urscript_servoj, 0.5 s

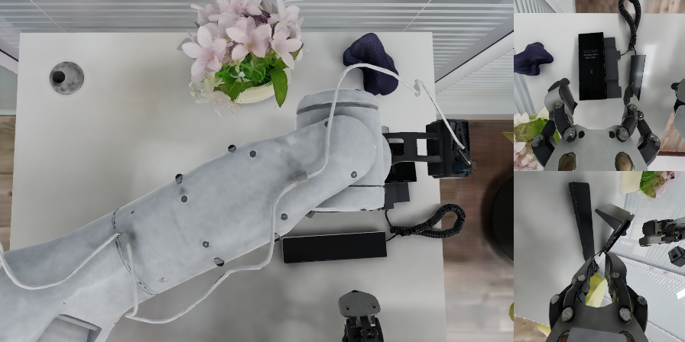R joints -99 -32 18 -131 -155 10 72, 211 -164 91, 88 7 -47, 47 4 88, 20. L joints 19 -97 -17 -62 32 -26 -67, 411 -177 149, 2 -42 -91, -100 -4 0, 91. Camera 363 4 700, 8 -2 -100, 1 -100 2
servoj([-1.7207, -0.5672, 0.3089, -2.2779, -2.7041, 0.1678, 1.2503]) # right
rq_move(213) # right
servoj([0.3246, -1.6877, -0.2984, -1.0811, 0.5652, -0.4471, -1.1684]) # left
rq_move(63) # left

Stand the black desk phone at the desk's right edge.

halt
